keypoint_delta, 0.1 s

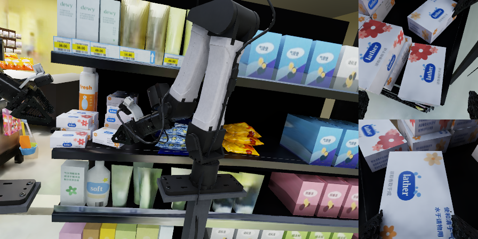R -162 245 653, -81 54 24, 26 -4 96, 55. L -365 187 606, 70 60 38, 45 4 -89, 94. Camera 282, 3 24 97, 99 -14 0

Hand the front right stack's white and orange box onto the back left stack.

R506494496501496498486485488 L534522490497501508516474503
